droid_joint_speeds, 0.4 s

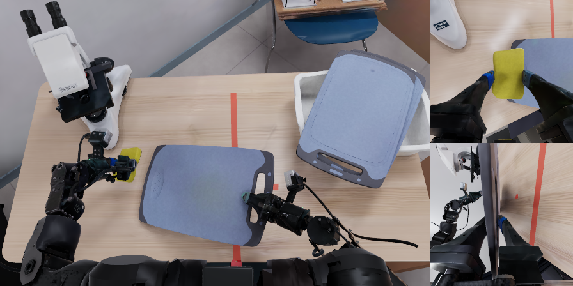R joints -15 39 -26 102 90 7 -23, 219 -30 161, 48 78 -39, 4 -47 -88, 7. L joints -18 -53 25 64 -70 -22 46, 333 291 117, 45 -33 -83, -19 -94 28, 51. Camera -3 1 994, 40 5 -91, -1 -100 -6

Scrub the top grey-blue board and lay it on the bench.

[-0.16, -0.50, 0.48, -0.11, -0.01, -0.26, -0.53, 1.00, -0.33, 0.37, 0.14, -0.27, 0.08, 0.07, 0.11, 0.89]
